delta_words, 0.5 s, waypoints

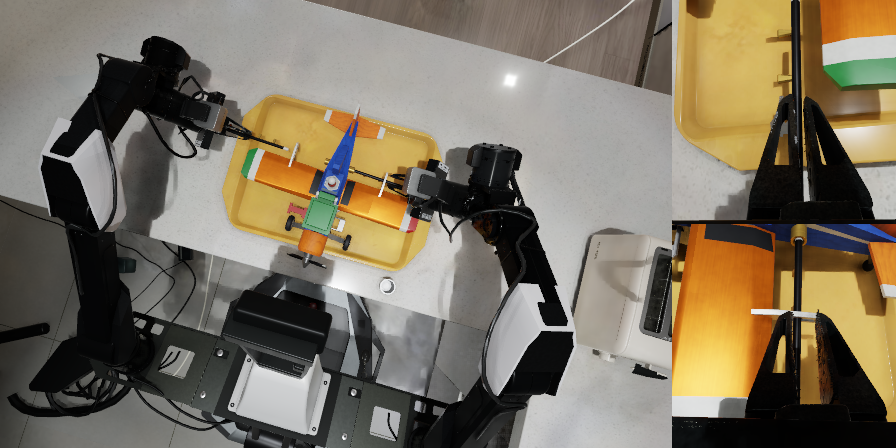R 110 712 139, -74 58 35, 32 -15 94, 13. L -180 732 237, 78 60 -18, -32 14 -94, 5. Camera 810, -1 100 9, 100 1 0

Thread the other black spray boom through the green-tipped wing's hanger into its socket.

R right 0 close 1 L right 3 down 1 away 2 tipaway 0 close 5
